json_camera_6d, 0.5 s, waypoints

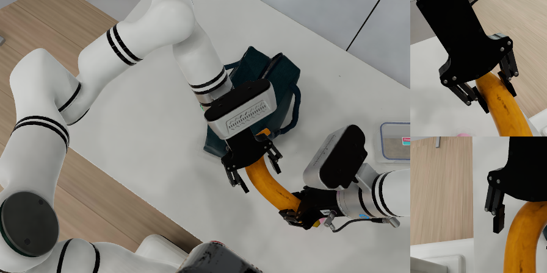R 149 116 750, -43 20 88, 57 -69 44, 33. L 92 65 768, 42 73 54, -86 51 -2, 59. Camera 1029, 0 -27 -96
{"right": {"position": [0.149, 0.116, 0.750], "rotation": [-0.698, -0.692, -0.184, 0.569, -0.693, 0.443], "gripper": 0.033}, "left": {"position": [0.092, 0.065, 0.768], "rotation": [0.294, 0.455, -0.840, -0.858, 0.514, -0.022], "gripper": 0.059}}

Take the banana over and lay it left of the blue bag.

{"right": {"position": [0.149, 0.116, 0.750], "rotation": [-0.698, -0.693, -0.183, 0.571, -0.692, 0.442], "gripper": 0.000}, "left": {"position": [0.096, 0.072, 0.773], "rotation": [0.293, 0.453, -0.842, -0.861, 0.508, -0.026], "gripper": 0.001}}
